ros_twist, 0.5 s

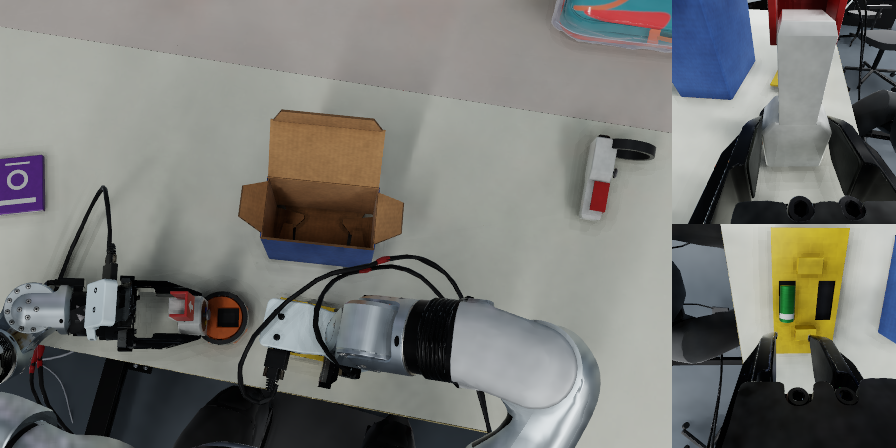R 186 -7 64, -1 13 -99, 100 8 0, 23. L 174 163 42, 28 -94 -19, -96 -29 1, 42. Camera 115 -26 899, 24 7 -97, 28 -96 0

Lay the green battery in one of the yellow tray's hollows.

right_twist: {linear: {x: -0.001, y: -0.001, z: 0.000}, angular: {x: 0.00, y: 0.00, z: -0.01}}
right_gripper: {position: 0.022}
left_twist: {linear: {x: 0.000, y: 0.000, z: 0.000}, angular: {x: 0.00, y: 0.00, z: 0.00}}
left_gripper: {position: 0.028}
